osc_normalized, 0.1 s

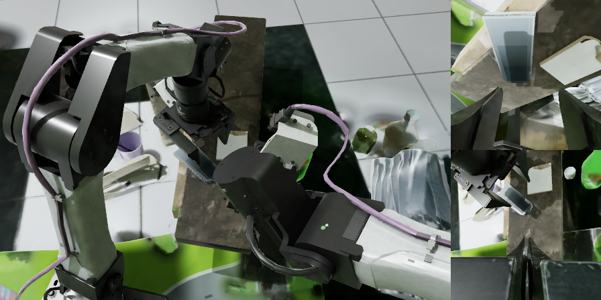R 204 40 163, 83 30 -47, 14 -93 -35, 0. L 318 129 56, 8 2 -100, 82 -56 5, 66. Camera -120 0 701, 56 12 -82, 21 -98 0

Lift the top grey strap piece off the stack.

[-0.012, 0.005, -0.003, 0.000, 0.000, 0.000, 1.00, 0.003, -0.001, 0.000, 0.000, 0.000, 0.000, -0.51]
